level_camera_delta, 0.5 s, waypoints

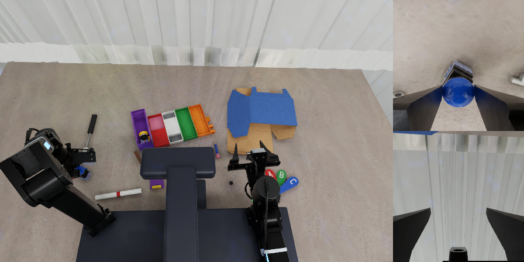R 188 713 345, -10 3 99, -99 2 -10, 84. L -468 878 310, 0 100 0, -28 0 96, 40. Camera 945, 1 87 49, 100 -1 0

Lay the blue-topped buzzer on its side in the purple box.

L535461530512499505460
